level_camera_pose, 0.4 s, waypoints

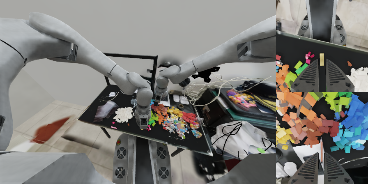R 202 550 507, 17 93 34, -90 0 44, 17. L 25 561 263, 0 100 0, -100 0 1, 22. Base. Camera 597, -1 67 75, 100 1 0
R551638377517593534410500544017 L506640316500600500400500501022 B500500500

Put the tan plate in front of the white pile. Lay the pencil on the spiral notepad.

R551643376517593533410500544016 L507645316500600500400500501022
